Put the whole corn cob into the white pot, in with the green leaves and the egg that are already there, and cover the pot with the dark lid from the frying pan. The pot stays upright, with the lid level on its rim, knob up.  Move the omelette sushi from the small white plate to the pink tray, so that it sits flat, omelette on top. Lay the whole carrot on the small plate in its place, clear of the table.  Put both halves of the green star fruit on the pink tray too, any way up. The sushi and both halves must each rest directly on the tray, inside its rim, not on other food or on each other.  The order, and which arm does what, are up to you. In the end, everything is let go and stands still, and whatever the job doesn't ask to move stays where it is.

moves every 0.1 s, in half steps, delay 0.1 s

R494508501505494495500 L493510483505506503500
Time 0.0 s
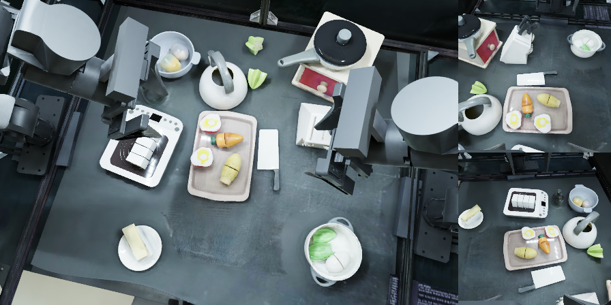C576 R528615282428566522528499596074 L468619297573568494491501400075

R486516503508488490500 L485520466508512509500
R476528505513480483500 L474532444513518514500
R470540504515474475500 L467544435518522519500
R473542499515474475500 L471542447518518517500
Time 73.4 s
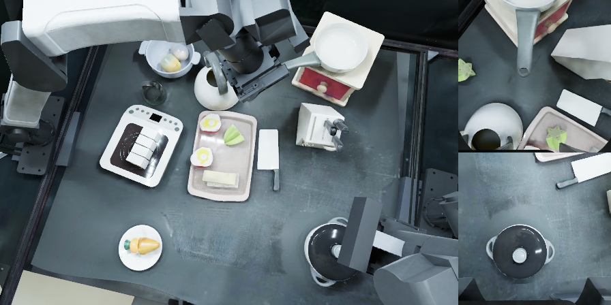C576 R559637242475596510535499594039 L505642325537592515542498409057

L511486573518492490500
L512490581520492488500
L505500595520488490500
L491494577515490495500
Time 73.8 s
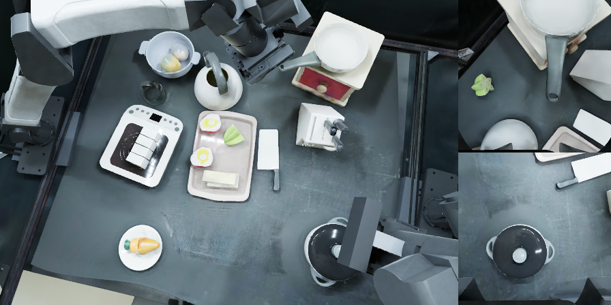C576 R559637242475596510535499594039 L508644335540589523547502412057

L489498576517490493505
L493504575520490488505
L487508580522488487500
L482480565518490490500
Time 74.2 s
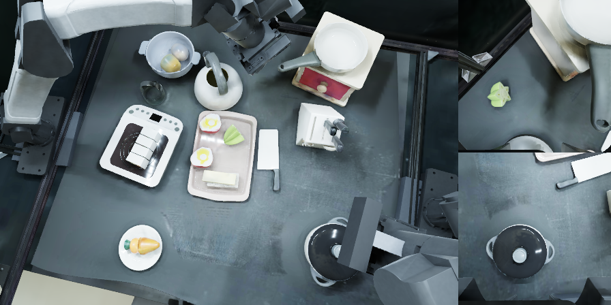C576 R559637242475596510535499594039 L508654346540586530552506415063

L484474564520490486500
L494474562522490479500
L489484559522490479500
L482488555520490486500
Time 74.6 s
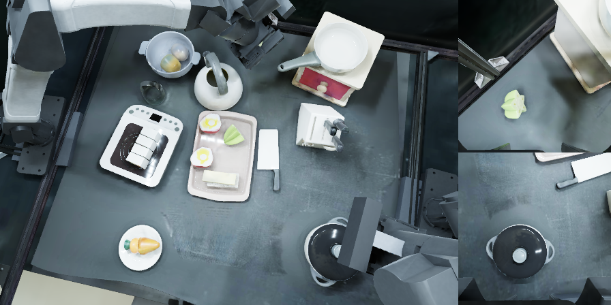C576 R559637242475596510535499594039 L508660354544581539557507418063

L485486546518490488500
L493476538516492489500
L498466531516492487500
L500464529514494487500
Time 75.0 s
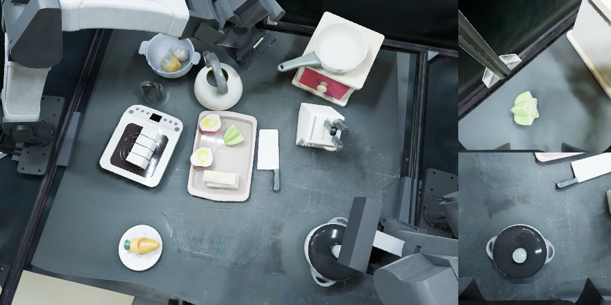C576 R559637242475596510535499594039 L507666358545578544561510421063

L497464527512494489500
L499462527512494489500
L502462528512494489500
L499466527512494489500
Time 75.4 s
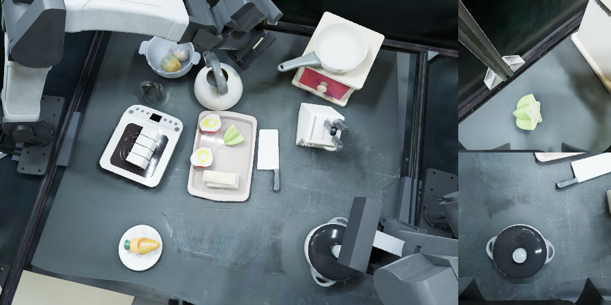C576 R559637242475596510535499594039 L507668360546576547562510422063

L497468525510494490500
L496466523509494492500
L498460521509496494500
L500456518509496492500
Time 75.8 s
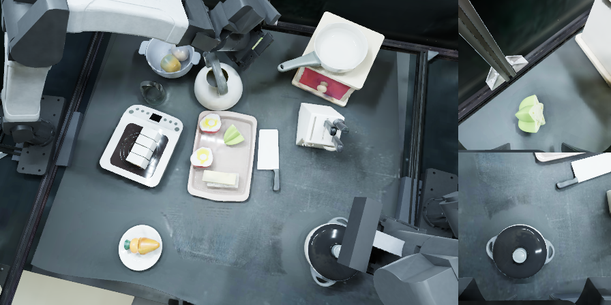C576 R559637242475596510535499594039 L506670361546574548563511423063

L502456518509498492500
L501458516507498493500
L501456516507498493500
L501456514507498493500
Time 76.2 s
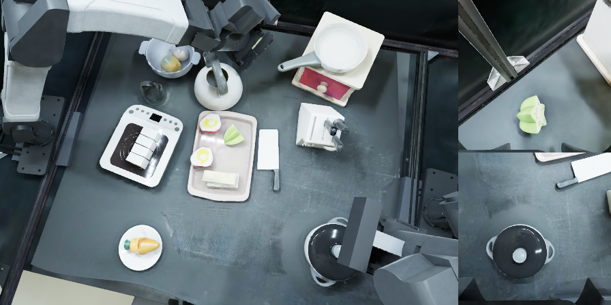C576 R559637242475596510535499594039 L506669361546574549564511424063

L502462512507498495500
L503476505
L500494502
hold
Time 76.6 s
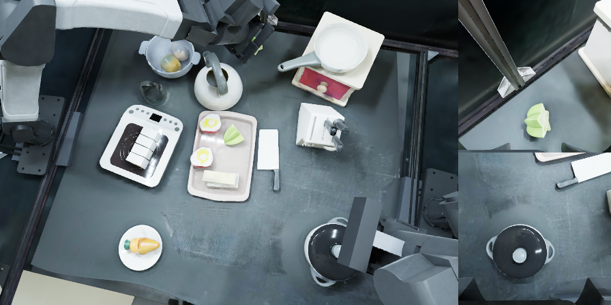C576 R560637242475596510535499594039 L506664363548571552565511425063

L502504498
L502504498
L502504498
L502504498
L502502498
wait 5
L513518514498496500500
L526534525498490500500
L536550536498490500500
L533566542498492502500
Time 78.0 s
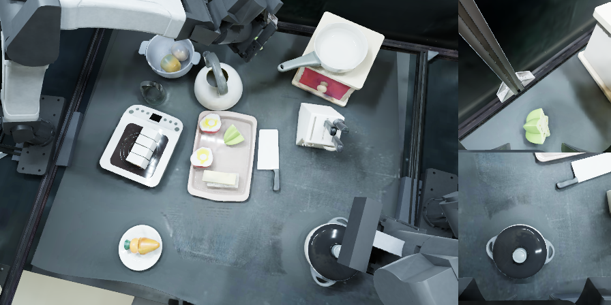C576 R560637242475596510535499594039 L510665365548570553566511426063

L520564539496494503500
L517550533
L517528523
L517514515
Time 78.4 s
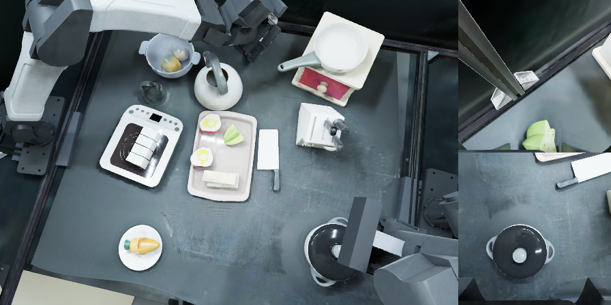C576 R560637242475596510535499594039 L511673369545572554568512427063

L514510509
L511514506
L509516506498498498495
L509514506498498498495
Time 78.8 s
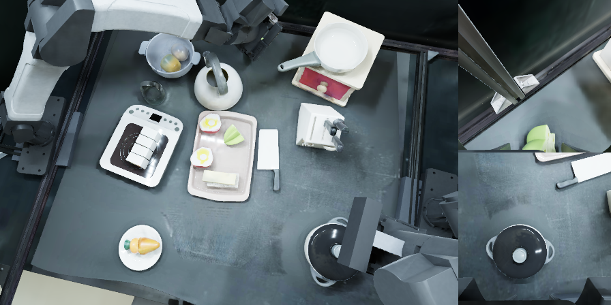C576 R560637242475596510535499594039 L512672370545571554568512427060

L507514505498500500495
L503512504498500500495
L502506502498500500495
L502502500500500498495
